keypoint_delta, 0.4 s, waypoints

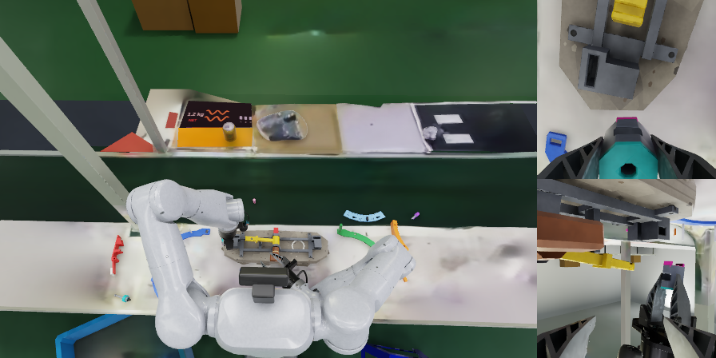R -33 1179 383, -68 14 72, -73 -1 -69, 45. L -198 1187 461, -16 99 0, 19 3 -98, 32. Camera 1317, -2 85 53, 100 2 0

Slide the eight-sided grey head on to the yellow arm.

R500500500503500503496500497 L518504508492499531508501469
